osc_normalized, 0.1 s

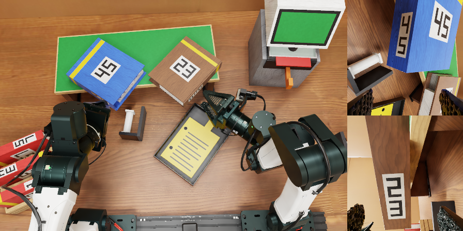R 342 -66 135, 67 74 -6, -5 -4 -100, 70. L 279 215 219, 71 -12 -70, 65 -27 71, 61. Camera 16 22 931, 34 1 -94, -3 -100 -2

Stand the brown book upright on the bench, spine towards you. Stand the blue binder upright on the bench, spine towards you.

[0.000, 0.002, 0.001, 0.000, 0.000, 0.000, -0.44, 0.022, 0.078, -0.050, -0.112, -0.025, -0.118, -0.47]
